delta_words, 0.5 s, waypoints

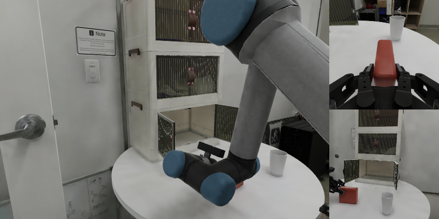R 230 390 680, 72 42 55, 61 -1 -79, 39. Camera 471, 0 21 98, 100 1 0

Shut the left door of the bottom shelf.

R left 61 up 97 near 18 tipnear 1 ccw 11 tipleft 1 open 13
